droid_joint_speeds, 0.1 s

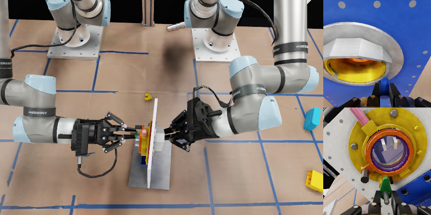R joints 84 -59 101 -97 -16 273, 590 -42 180, -6 97 -22, 78 -10 -62, 18. L joints -87 -114 -96 -68 40 103, 601 63 194, -6 -77 -64, -100 9 -1, 16. Camera 850 11 814, -49 6 -87, 2 100 6

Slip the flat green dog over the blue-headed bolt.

[0.00, -0.01, 0.00, 0.01, 0.00, -0.01, 1.00, 0.00, 0.00, 0.00, 0.00, 0.00, 0.00, 0.99]
